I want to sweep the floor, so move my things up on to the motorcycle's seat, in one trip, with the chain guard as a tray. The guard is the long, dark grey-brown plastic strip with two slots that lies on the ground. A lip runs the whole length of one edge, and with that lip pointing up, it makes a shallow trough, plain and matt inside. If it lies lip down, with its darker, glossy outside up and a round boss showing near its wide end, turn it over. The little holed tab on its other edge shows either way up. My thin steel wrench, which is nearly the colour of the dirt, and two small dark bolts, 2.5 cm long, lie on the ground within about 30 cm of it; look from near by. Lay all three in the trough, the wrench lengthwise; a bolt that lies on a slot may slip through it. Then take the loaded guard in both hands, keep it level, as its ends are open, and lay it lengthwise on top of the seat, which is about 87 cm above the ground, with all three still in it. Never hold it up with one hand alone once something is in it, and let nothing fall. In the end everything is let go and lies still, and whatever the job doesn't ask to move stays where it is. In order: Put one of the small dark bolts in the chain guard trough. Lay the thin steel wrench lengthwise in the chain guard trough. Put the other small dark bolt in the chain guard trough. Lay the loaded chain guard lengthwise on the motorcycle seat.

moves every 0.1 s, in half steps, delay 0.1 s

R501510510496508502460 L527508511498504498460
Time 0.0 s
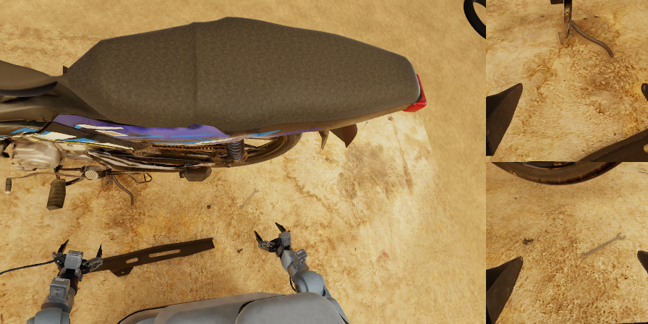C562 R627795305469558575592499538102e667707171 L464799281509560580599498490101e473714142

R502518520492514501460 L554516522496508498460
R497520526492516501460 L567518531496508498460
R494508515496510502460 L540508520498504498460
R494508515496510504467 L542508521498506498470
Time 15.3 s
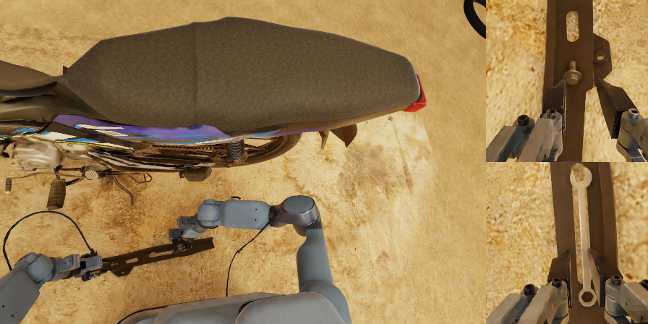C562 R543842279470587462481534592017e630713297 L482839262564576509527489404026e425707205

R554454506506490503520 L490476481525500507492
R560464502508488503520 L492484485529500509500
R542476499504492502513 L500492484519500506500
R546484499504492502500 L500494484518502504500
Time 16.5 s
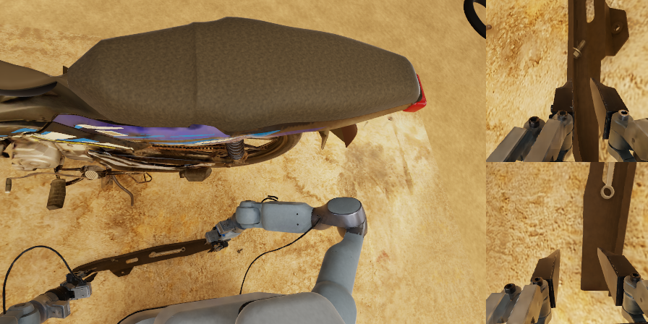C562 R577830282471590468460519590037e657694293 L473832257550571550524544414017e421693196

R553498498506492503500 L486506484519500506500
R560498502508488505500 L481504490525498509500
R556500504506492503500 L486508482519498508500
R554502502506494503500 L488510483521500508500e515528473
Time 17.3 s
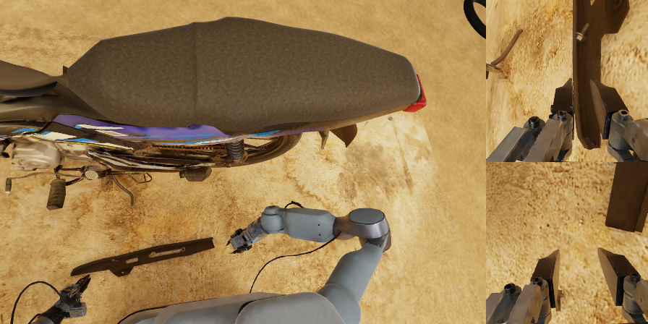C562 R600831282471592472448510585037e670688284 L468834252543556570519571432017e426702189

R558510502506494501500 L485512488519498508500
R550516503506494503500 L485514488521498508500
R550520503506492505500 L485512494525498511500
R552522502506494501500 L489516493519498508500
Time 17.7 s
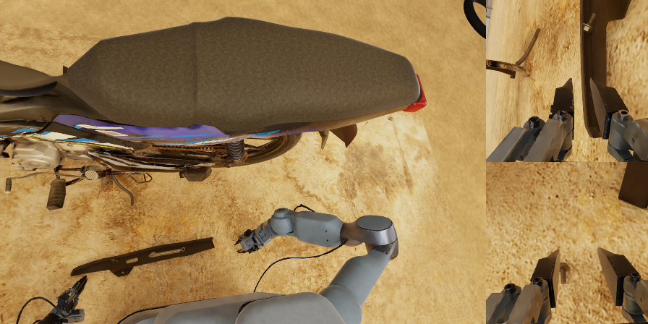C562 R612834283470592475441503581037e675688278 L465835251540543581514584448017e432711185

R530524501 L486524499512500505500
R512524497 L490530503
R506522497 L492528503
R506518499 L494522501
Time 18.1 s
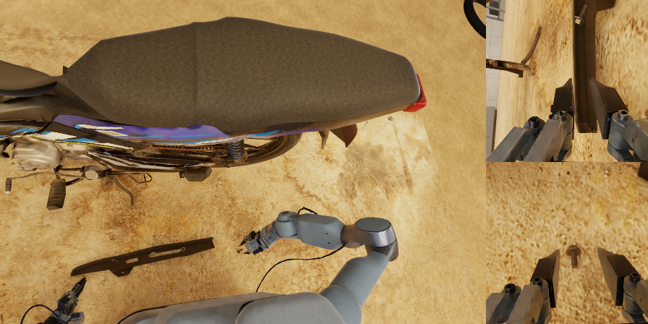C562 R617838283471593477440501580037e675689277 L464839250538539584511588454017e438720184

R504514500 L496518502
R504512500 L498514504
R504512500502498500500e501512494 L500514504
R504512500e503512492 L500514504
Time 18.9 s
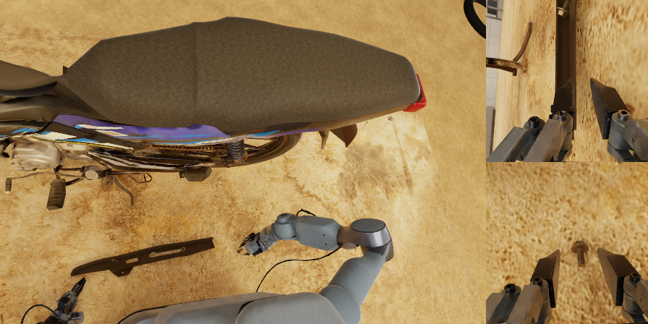C562 R619843282471593477439501579037e675692277 L463845250538539584511588454017e442726186

L504498504
L504498504
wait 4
R498516500
R498532500
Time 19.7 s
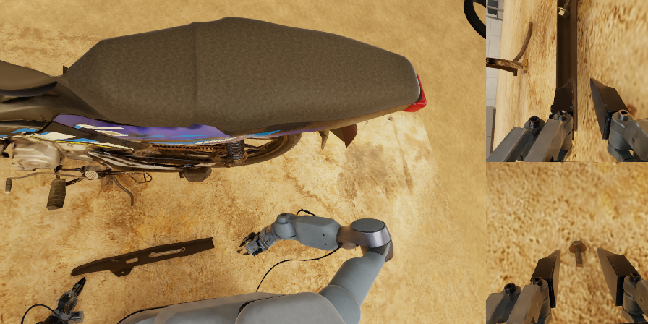C562 R619843282471593477439500579037e674693277 L463845251538539584511588454017e442726186

R498534496
R500530496
R498520498
R500512500
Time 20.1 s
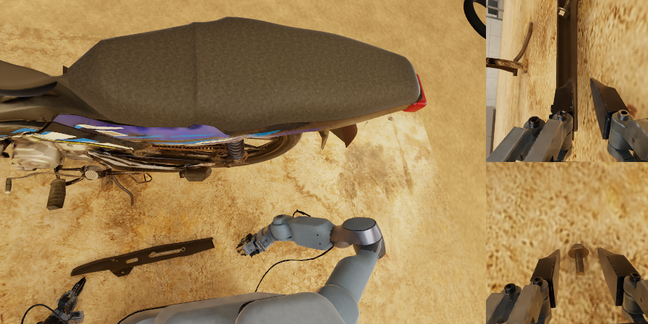C562 R618850282471593477439500579037e671697279 L463845251538539584511588454017e442726186

R500506500
hold
R500500500500500500464
R500500500500500500464
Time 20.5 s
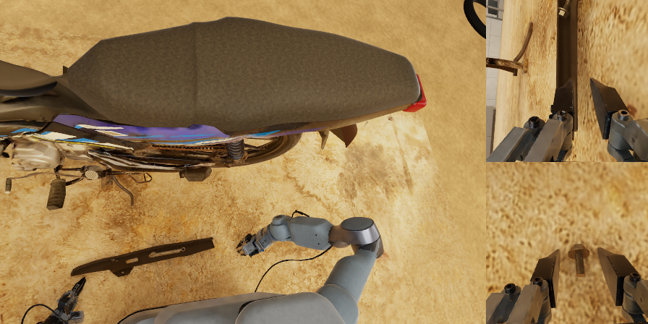C562 R618851282471593477439500579037e670698279 L463845251538539584511588454017e442726186

R502500500500500500476
R502500500500500500483
R500500500500500500483
R500500498500500500483
R502486500
R506470503
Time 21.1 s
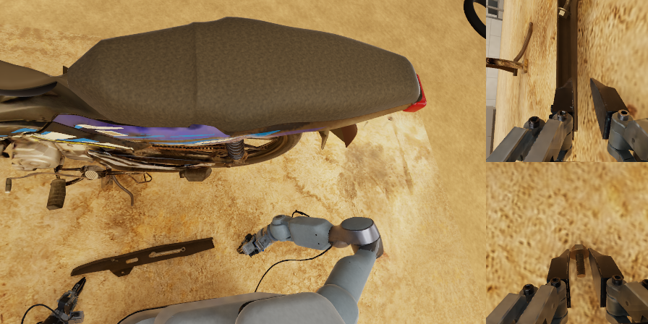C562 R618850282471593477439500579018e671697279 L463845251538539584511588454017e442726186

R509442509
R509422511
R501448506e529470473
R494482501e514496485
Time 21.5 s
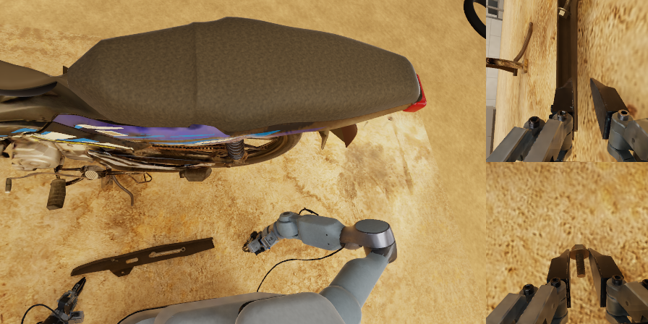C562 R621840283471593478439500579018e676691276 L463845251538539584511588454017e442726186

R492498497
hold
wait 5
R472490499494508499490
R444482498490514497490
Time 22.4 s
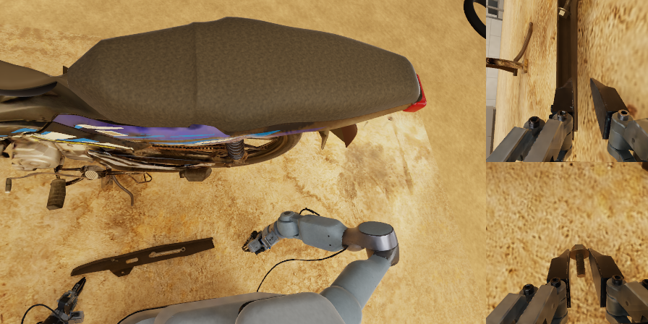C562 R619838283471593477440501580018e677690275 L463845251538539584511588454017e442726186

R423476502490514497490
R451482503494508499490
R454484501494508499490
R444484500490514495490
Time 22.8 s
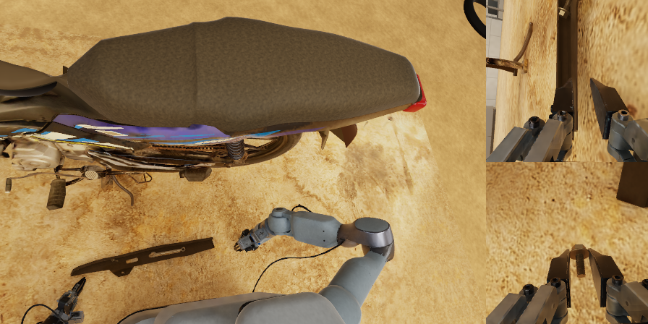C562 R609835283471592474446506584018e675691277 L463845251538539584511588454017e442726186

R421478502488514497490
R451484503494508499490e489516507
R453492503494508497490e487520505
R442496498488514495490
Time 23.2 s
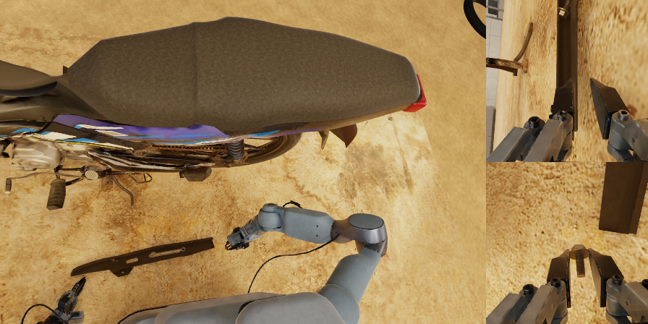C562 R597831283471591471454513588018e671693281 L463845251538539584511588454017e442726186

R421492502488516497490
R457496505494510497490
R458504501494510497490
R444508500488516495490
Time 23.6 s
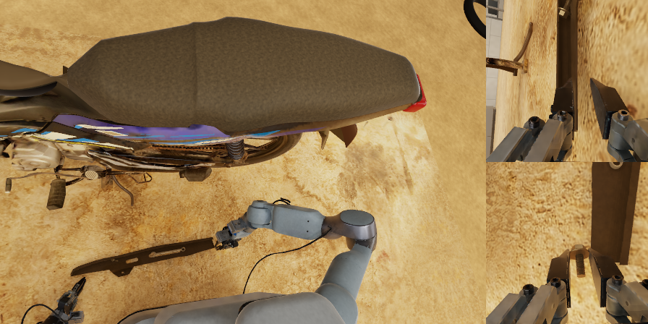C562 R585831282471590467464522591018e665698284 L463845251538539584511588454017e442726186

R426506500488516495490
R459506506494510495490
R463520504494508497490e474536501
R457534503492514495490e464548500
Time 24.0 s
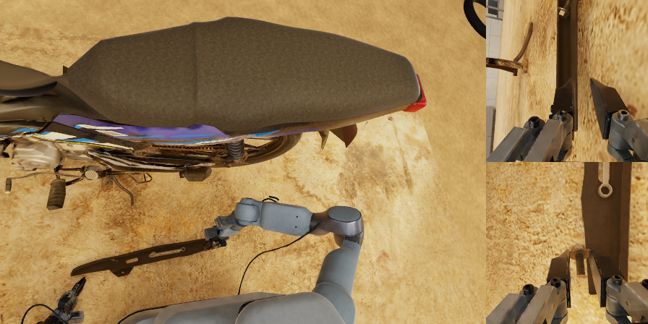C562 R574831282470588463472529592018e659703288 L463845251538539584511588454017e442726186

R450534501490514497490
R473522505494508497490
R493526509
R498530504
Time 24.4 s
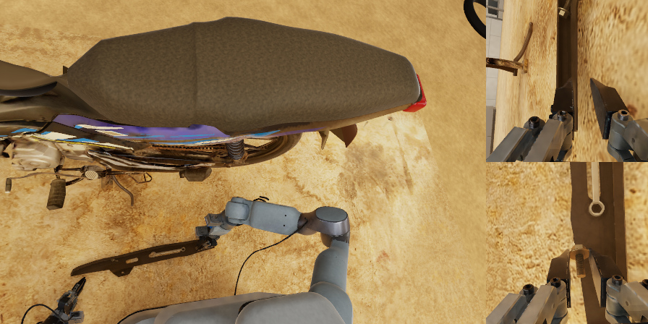C562 R566837282470587461480534592018e652711288 L463845251538539584511588454017e442726186

R498530500
R500526502
R502522504
R502520504
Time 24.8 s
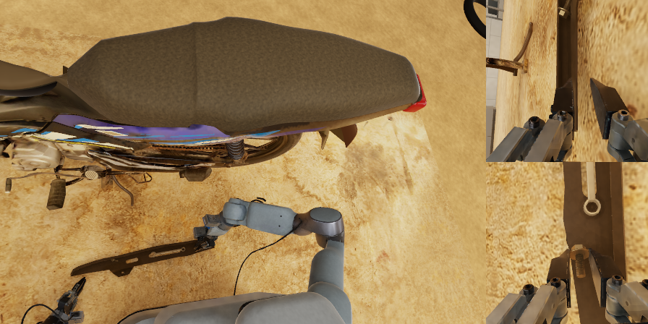C562 R566842282470587461480535592018e649714288 L463845251538539584511588454017e442726186

R502518504
R500518502
R500518502
R502512502
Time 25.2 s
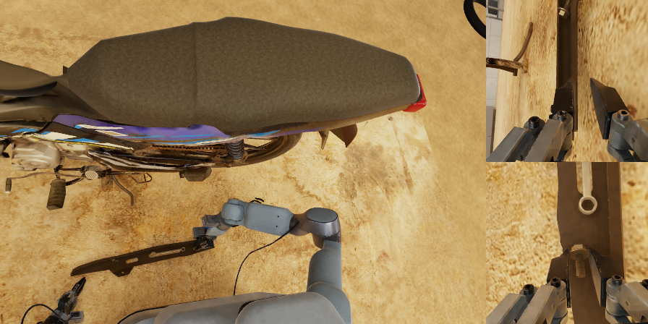C562 R565846282470587461480535592018e647716288 L463845251538539584511588454017e442726186

R504506502
R502502502
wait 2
R502502502500500500514
R500502502500500500511
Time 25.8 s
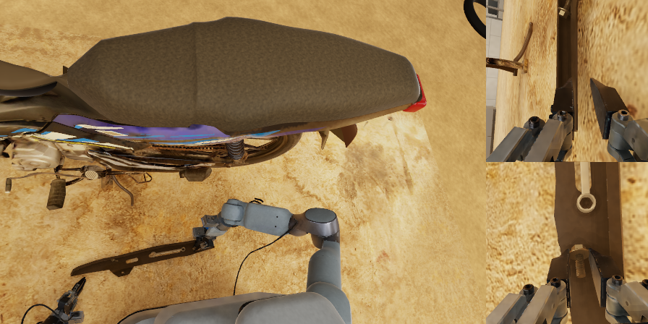C562 R565847282470587461480535592019e647716288 L463845251538539584511588454017e442726186

R500500500500500500508
hold
hold
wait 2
R506468505
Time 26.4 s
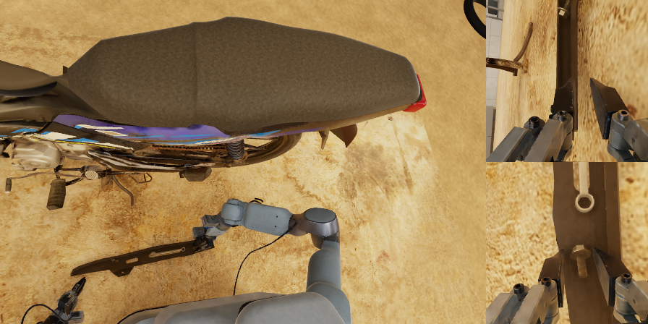C562 R565847283470587461480534592028e647716288 L463845251538539584511588454017e442726186

R511434513
R512434515510500505500
R511450507517498510500
R515470494523496512500
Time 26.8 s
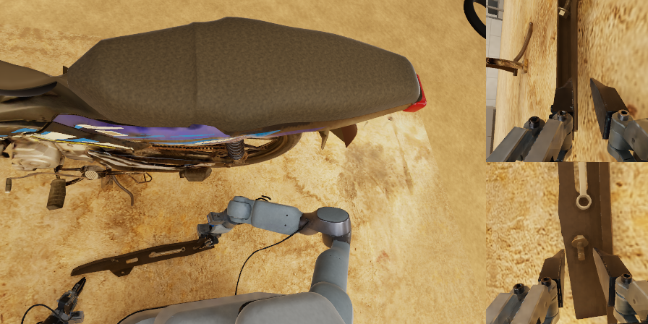C562 R569837285468588465480530593028e655710287 L463845251538539584511588454017e442726186

R507480495531496515500
R507488487532496518500
R508490481530494517500
R512492481531496515500
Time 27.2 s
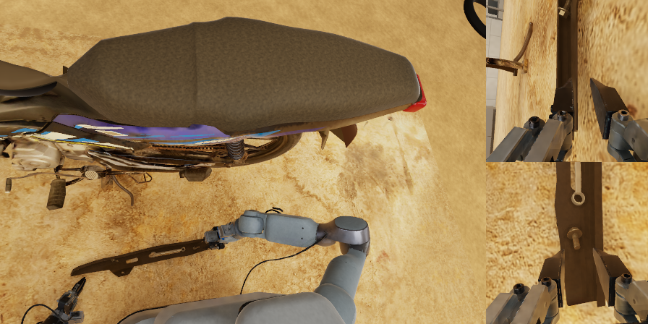C562 R572834286460590485475505597028e667705279 L463845251538539584511588454017e442726186

R512492485530496517500e546496445
R514496481530496517500e542498444
R515498488531498515500
R514498485531498515500
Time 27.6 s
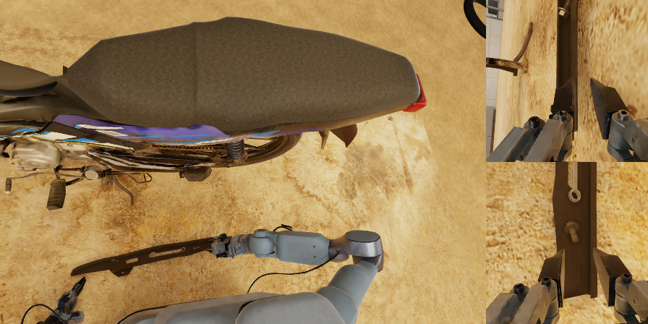C562 R575833284450587503473481595028e675704270 L463845251538539584511588454017e442726186

R516500486531498515500
R520502484531496515500
R523506488531496515500
R527510491531498513500
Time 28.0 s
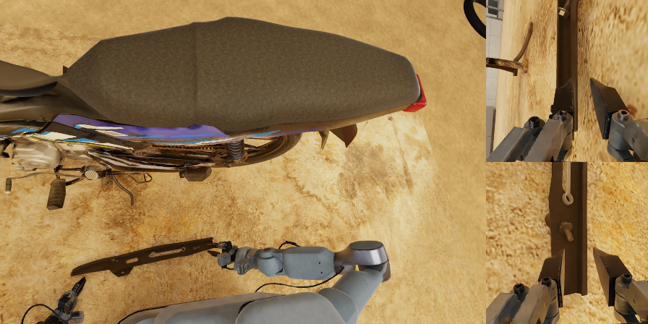C562 R577832283438575524475452584028e679704262 L463845251538539584511588454017e442726186

R527512491531498513500
R525512489531498513500
R525514491531498513500e493540469
R523516490531498513500e487546468
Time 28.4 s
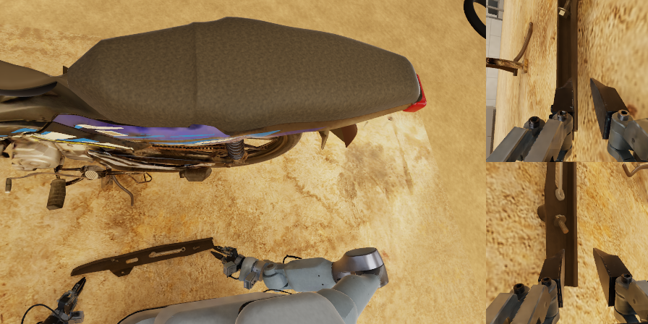C562 R581832282431561538480433572028e679708258 L463845251538539584511588454017e442726186

R525518497533498514500
R520520498533496514500
R522522498533498512500
R518532500520500504500
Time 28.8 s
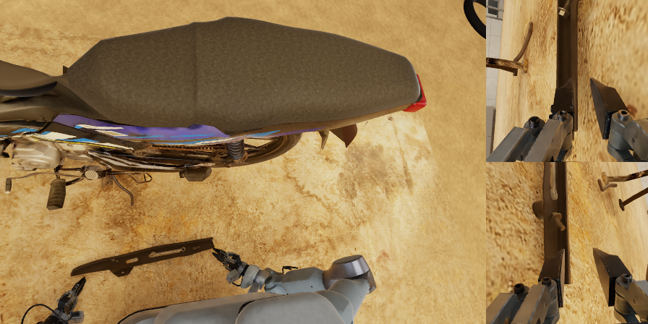C562 R584833280423539550489414550028e675719253 L463845251538539584511588454017e442726186

R514540501
R507530507
R503524506
R504520504
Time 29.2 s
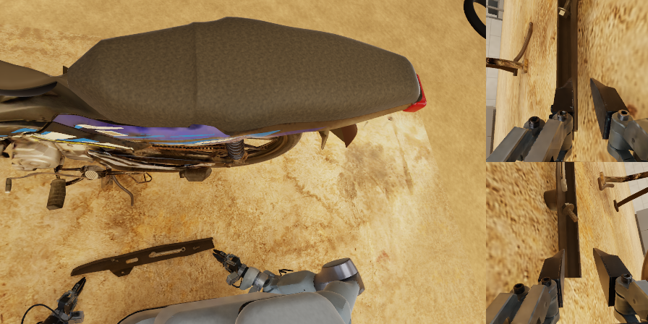C562 R585840279422536552490412546028e670726251 L463845251538539584511588454017e442726186

R504516504
R504516504
R502516504
R504516504
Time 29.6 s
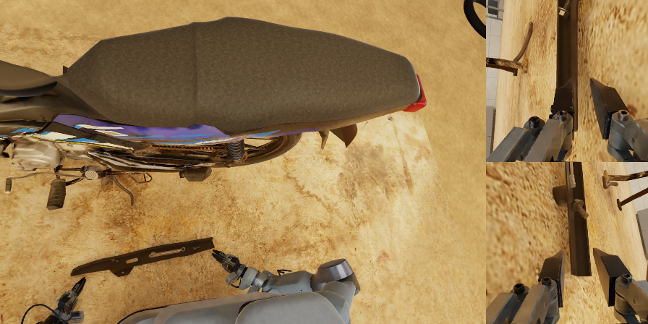C562 R586842279422536552489412546028e668729251 L463845251538539584511588454017e442726186

R504510504
R504504504
R502500504
hold
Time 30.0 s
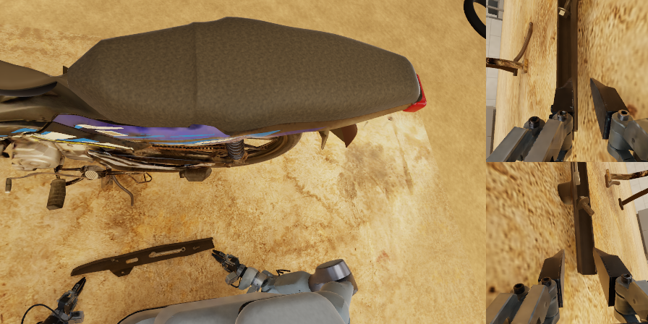C562 R586844279422536552489412545028e666730250 L463845251538539584511588454017e442726186

hold
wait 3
R487506509 L506506515
R476508516 L511510525
R474508517 L513508530
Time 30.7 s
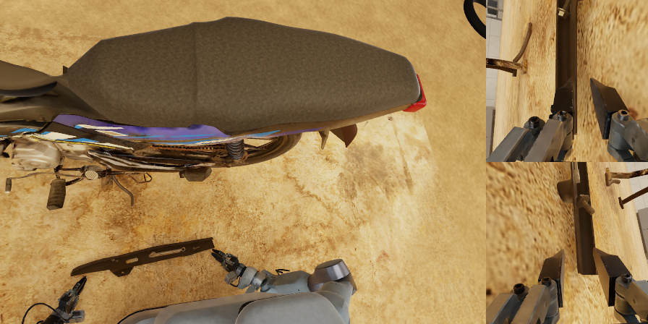C562 R584845280423536552490412546028e666731250 L464846252538539584511588454017e442727186

R482506516 L508506523
R489506511 L506506517
R489502511 L504504515
R489502511 L502502514
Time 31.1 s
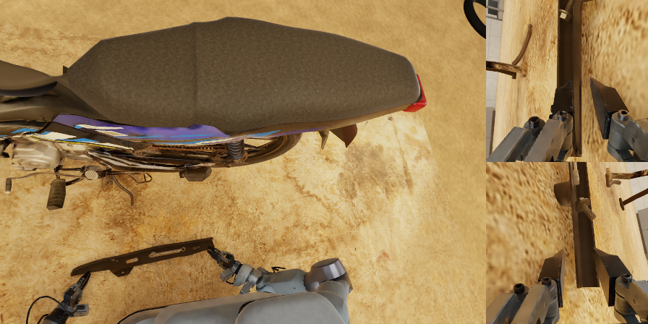C562 R581846283423536552490412545028e663732251 L466847256538538584511588454017e443728188

R487500511 L502500516
R487500511 L504500517
R487500511 L502500514
R491500507 L501500508
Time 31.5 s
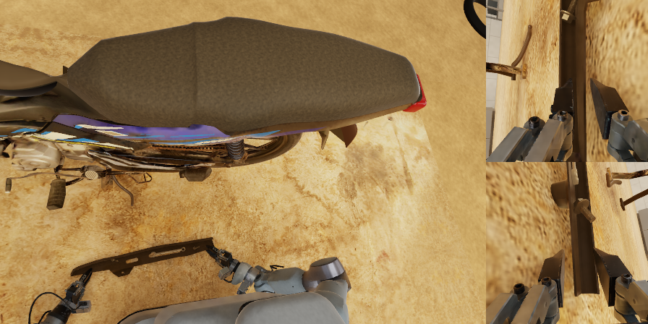C562 R579847285423536552490412546028e662733252 L467848259538539584511588454017e443729188

R496500504502500502472 L500500504500500500483
R500500502500500500472 L498502502500500500483
R500500500500498500484 L498502502500500502492
R500498500
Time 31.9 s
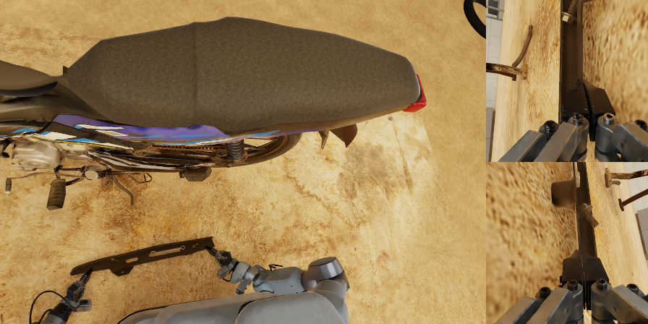C562 R578847285422535552490411545002e662734252 L468847260538538584511588455001e443729189

hold
hold
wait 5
R500484500 L498484500
R500468502 L498468500
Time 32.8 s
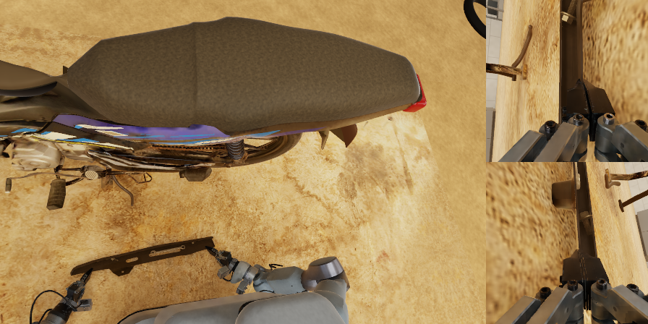C562 R578846285422535552490411545001e662733253 L468847260538539584511588454001e442728188

R499452506 L498450504
R499442508 L499442508
R501462506 L501462506
R502486504 L502486504
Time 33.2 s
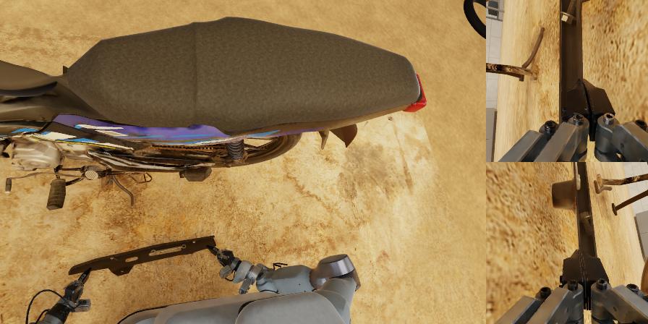C562 R577837285422535551490411545001e668727254 L467838261538539584510588454001e436719187

R502500504
R502500504
R502500504
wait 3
R513466513 L511464511
R522430524 L520430522
R533406532502504500500 L530406539504504498500
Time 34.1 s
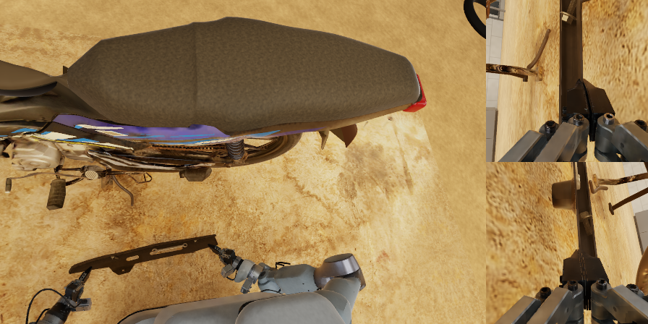C562 R578832287422535551490412545001e672722254 L469833262538539584510588454001e433714187

R539400530504506500500 L535400548504506498500
R543398529504508500500 L538398554504506500500
R545398529504508500500e556414468 L540396555504506500500
R545400529504506500500e550414461 L540396555504506500500
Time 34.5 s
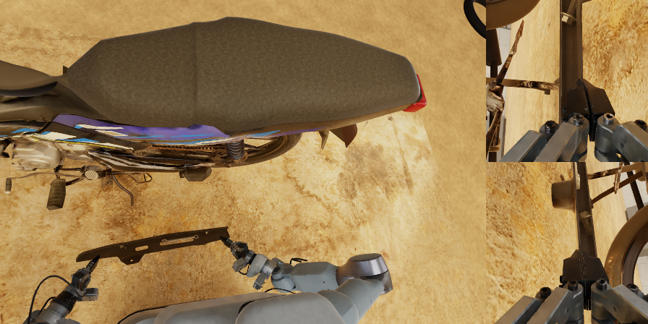C562 R586812293424534555492411544001e683705253 L476813272541537583509589456001e425699190

R545400531504508500500 L540398555504506500500
R545400531504508500500 L540398555504506500500
R545398531504506500500 L540396557504506500500
R545398531504506500500 L540396557506506501500
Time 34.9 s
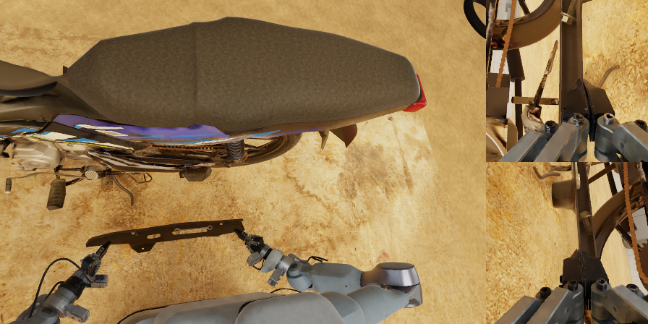C562 R595792299426533559494410542001e691687245 L484793282545536582507590457001e420685195

R545400531504508500500 L538398556506506501500
R545400531504508500500 L538398556504506502500
R545400531504508500500 L538396558506506503500
R543400531506506501500 L538394556506506501500
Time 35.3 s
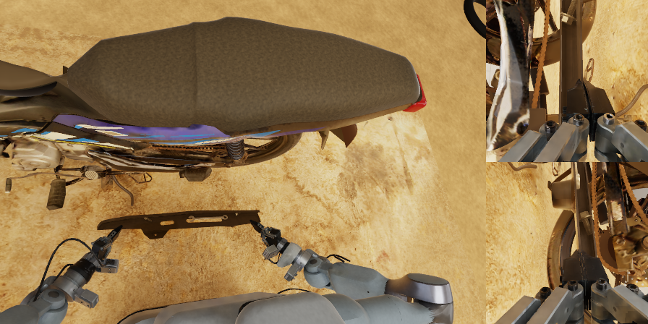C562 R604771304429531563496409541001e695669235 L492772293549534580504591459001e418671199

R541400529506506501500 L536394554506506501500
R539398530504506500500 L535392548506504503500
R539396530e483412454 L534392544e509420525
R537392532e476412459 L532390540e513412528
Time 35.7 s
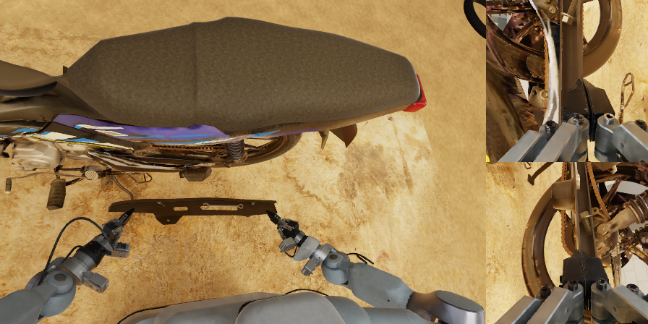C562 R612750310431529566499408538001e694652223 L500751303551532580503592461001e419658202

R535398532 L533394534
R533396532 L529392531
R531392531 L527388531
R531390527 L527386527
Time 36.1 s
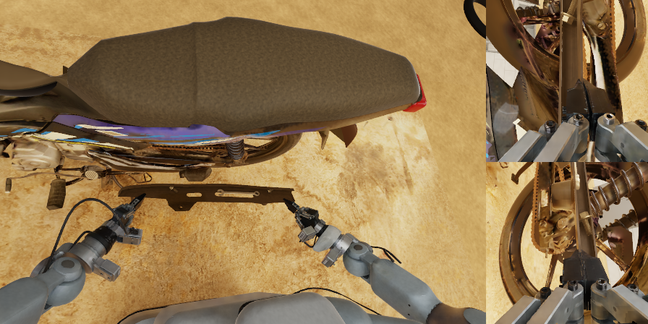C562 R618731315431529566499408539001e689638215 L505732309551532580503592461001e422642205

R531390525e457430465 L526386525
R532390524e451426471 L526386521
R532392522 L526388519504502500499
R534390518502502496500 L527388515
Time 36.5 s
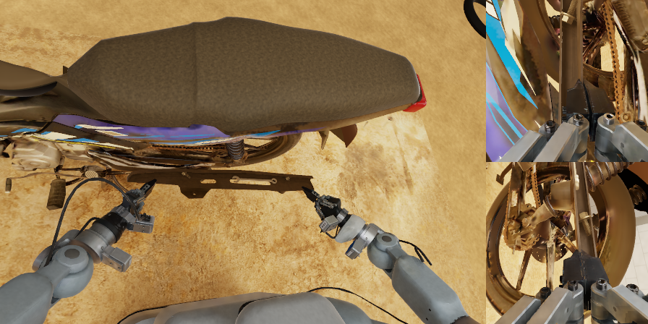C562 R624705321431528567499408538001e680624205 L512707314551532580503592461001e431625198

R535388516 L527386513
R535388514 L527386511
R537380514505500494500 L529382509504502500499
R537368512506500497500e523594438 L527380509
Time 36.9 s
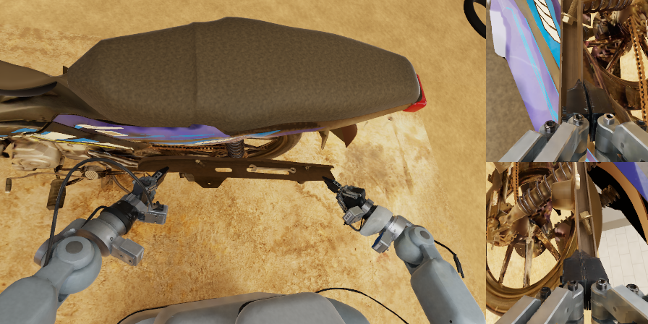C562 R628687322432530567498408540001e676624193 L516688316552533579504592460001e439617189

R535368512506500497500e509546473 L527380509506500499499
R535378512 L525384509506500501499e516500465
R535378512 L525382509e513502475
R535380512504502496500e505496513 L525380509506500501499
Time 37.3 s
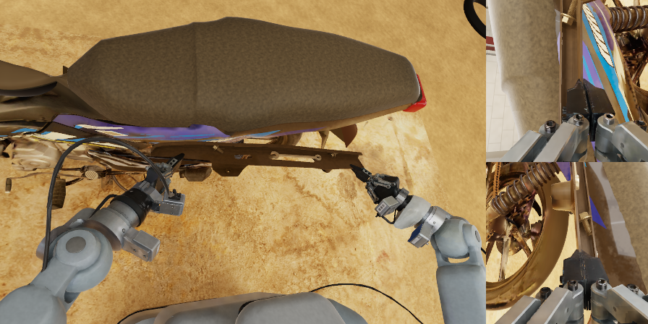C562 R635659324432530566497408539001e678634186 L523663318552531579505592460001e445614180

R535380512503502494500e512504519 L525382509
R537378514 L525384511504500498500
R536378518 L527382515
R540388538504502496500e535510570 L529392533e517468532
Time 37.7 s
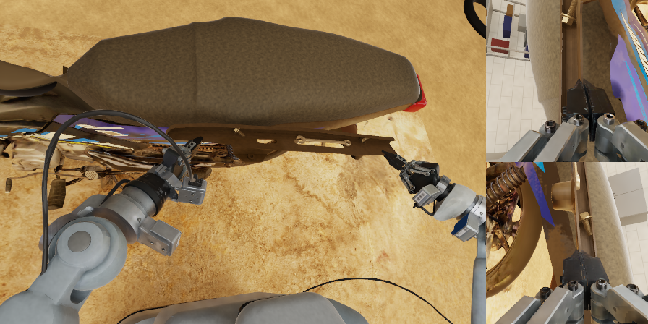C562 R640635326432532566495408538001e680633191 L529640319553530580506592461001e450610178

R540394555e546520595 L529398549504500498500e519460550
R536422562 L526426561
R531448566 L519450564
R529468567e519504585 L517466566
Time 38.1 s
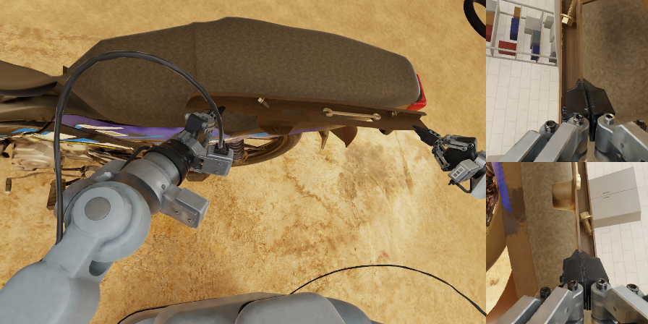C562 R646617336433532567493407537001e686633206 L535623329553528580507592463001e455602187

R521480545e519522562 L509476543
R519488548 L507486547
R519492564 L510492561
R522498575e497488570 L512496574e510482572
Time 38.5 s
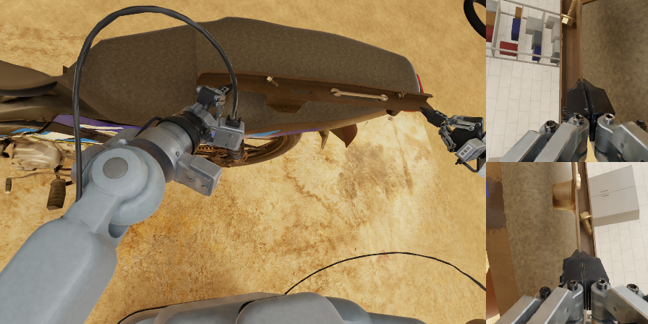C562 R649614346433531567493407537001e688633218 L538620340553528580507593463001e459597197

R519498550e504506553 L507496549e501494550
R517500550 L507496549
R519500564502500500500 L507496563504500500500
R521504571 L508500571
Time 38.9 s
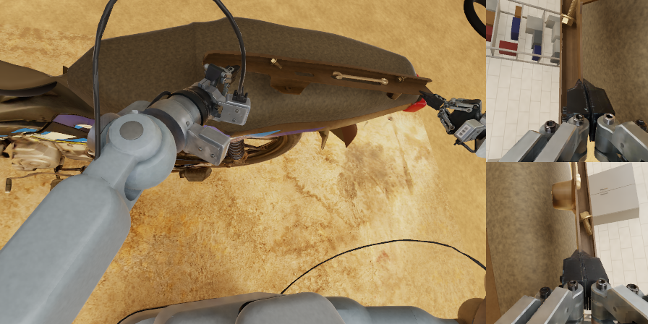C562 R652613358433531567493407536001e686631229 L540620351553528580507593463001e462594208

R519504550e495504550 L507500549
R518502542e499514544 L506498541
R516500540 L504496539
R514504538 L502498536
